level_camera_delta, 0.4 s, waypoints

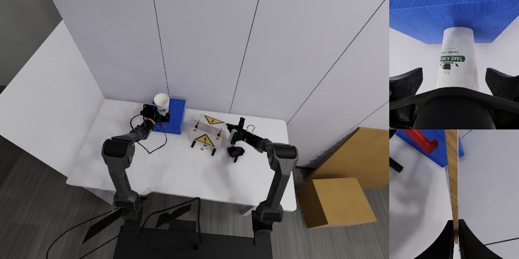R 212 969 622, -63 29 72, 23 -81 53, 4. L -167 906 683, 28 36 89, -96 1 29, 99. Camera 1090, 2 85 52, 100 -2 0

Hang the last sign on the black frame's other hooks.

R500515498500500500496 L478472442501498499501
